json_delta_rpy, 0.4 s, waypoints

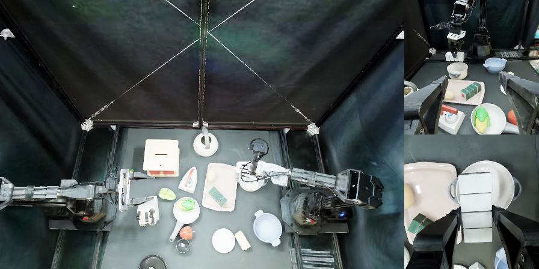R 137 -221 145, 26 -3 -97, -16 -99 -1, 36. L 32 179 277, 8 -100 1, -100 -8 -1, 68. Camera -216 9 1257, 43 -1 -90, 1 -100 2

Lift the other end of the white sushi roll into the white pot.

{"right": {"position": {"x": -1.9, "y": -14.0, "z": -26.0}, "rotation": {"roll": -1.1, "pitch": 0.3, "yaw": 0.3}, "grip": 0.31}, "left": {"position": {"x": 0.0, "y": -0.1, "z": 0.1}, "rotation": {"roll": 0.0, "pitch": 0.1, "yaw": 0.0}}}
